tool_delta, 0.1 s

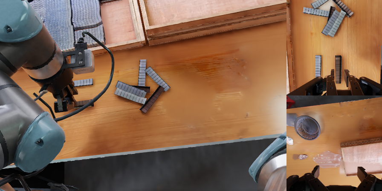R 379 301 353, 1 88 48, -100 0 2, 88. L -231 660 289, 0 100 0, 11 0 -99, 27. Camera 713, -8 91 40, 100 9 0

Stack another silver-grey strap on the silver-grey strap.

L505498499499500503499
